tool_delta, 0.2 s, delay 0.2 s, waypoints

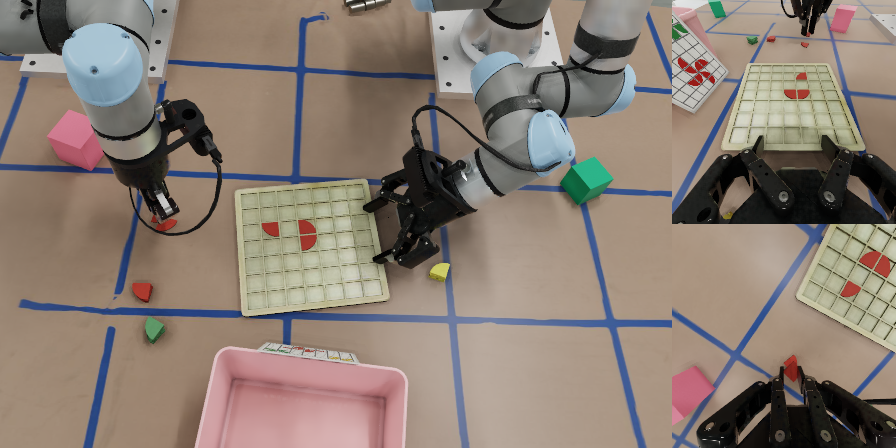R -213 777 459, 0 100 1, 58 1 -82, 25. L 109 807 444, -70 71 -9, -13 0 99, 89. Camera 817, 6 87 50, 100 -7 0

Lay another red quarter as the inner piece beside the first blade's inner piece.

R499500488499500499476 L500499499500500500500
